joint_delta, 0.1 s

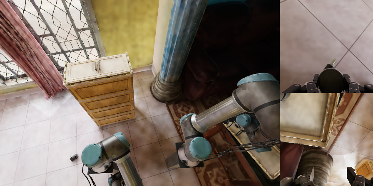R joints 2 -68 130 -133 -60 -127, 278 -650 573, 49 30 -82, -55 83 -2, 67. L joints -65 19 115 -219 -115 -120, -182 189 108, -11 41 -90, 56 77 28, 50. Camera -124 43 1628, 54 -3 -84, -6 -100 0

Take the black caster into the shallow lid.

R556560536531491516499 L735468546501568451460
